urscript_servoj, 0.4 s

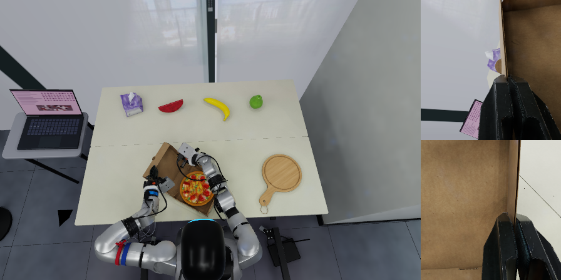R joints -80 8 -7 66 -15 21 38, 425 105 99, 48 74 -48, 84 -54 1, 2. L joints -67 97 -72 -45 -40 44 36, 339 197 182, 98 -3 -18, -18 -29 -94, 2. Camera 27 -24 1062, 43 -2 -90, -8 -100 -2
servoj([-1.4038, 0.1401, -0.1136, 1.1562, -0.2705, 0.3701, 0.6666]) # right
rq_move(249) # right
servoj([-1.1724, 1.6906, -1.2620, -0.7925, -0.7056, 0.7755, 0.6318]) # left
rq_move(250) # left

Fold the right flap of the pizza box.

servoj([-1.3887, 0.1413, -0.1114, 1.1254, -0.2649, 0.3853, 0.6762]) # right
rq_move(192) # right
servoj([-1.1726, 1.6905, -1.2615, -0.7930, -0.7059, 0.7758, 0.6307]) # left
rq_move(197) # left
